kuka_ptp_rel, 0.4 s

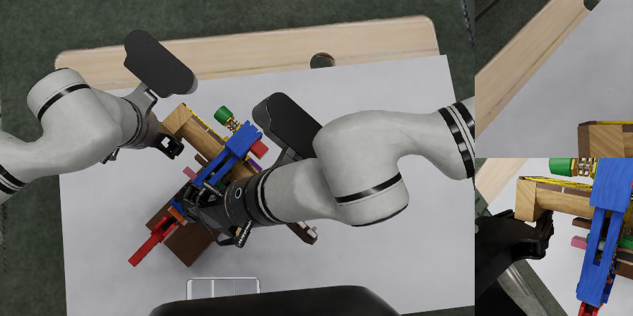R joints 81 80 -154 -115 69 43 147, 215 68 304, 5 50 -86, -58 -69 -43, 0. L joints -49 -95 122 90 124 82 -189, 350 101 218, 15 -16 -98, -76 -65 -1, 26. Camera 147 14 1018, 19 -2 -98, -11 -99 0

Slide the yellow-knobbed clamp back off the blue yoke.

R: PTP_REL {A1 0.36, A2 2.35, A3 4.07, A4 0.77, A5 0.82, A6 7.84, A7 16.41}
L: GRIP(0.0)
